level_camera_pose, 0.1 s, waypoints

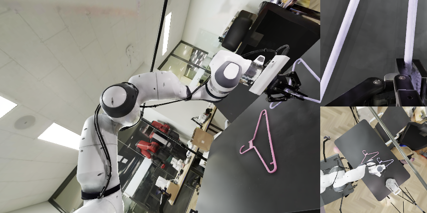R 446 339 431, 0 100 0, -75 0 66, 7. Camera 378, 30 -19 93, 52 85 0
R612585358500600500425500566007

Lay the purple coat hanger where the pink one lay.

R611590358500600501425499566000
